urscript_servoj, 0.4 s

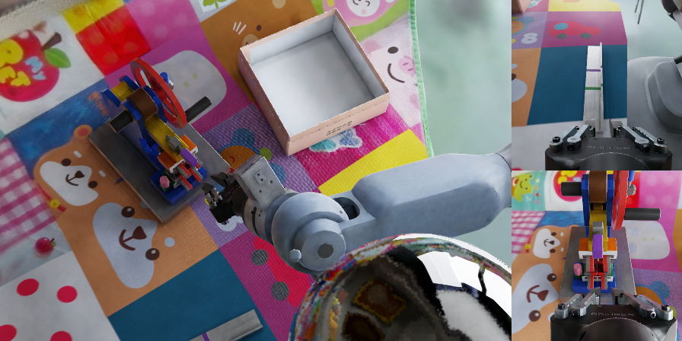R joints -12 52 -53 124 94 -19 73, 436 -2 96, 66 23 -72, 32 -95 -1, 17. L joints 38 5 42 -114 -30 -14 36, 204 228 35, 2 -70 -71, -100 -4 1, 21. Camera 33 93 1113, 35 -15 -92, -40 -92 0
servoj([-0.2113, 0.8997, -0.9195, 2.1682, 1.6370, -0.3245, 1.2672]) # right
rq_move(214) # right
servoj([0.6624, 0.0797, 0.7295, -1.9966, -0.5220, -0.2530, 0.6246]) # left
rq_move(203) # left

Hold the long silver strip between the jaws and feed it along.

rq_move(215) # right
servoj([0.6675, 0.0246, 0.7334, -2.0206, -0.4967, -0.1979, 0.5863]) # left
rq_move(201) # left
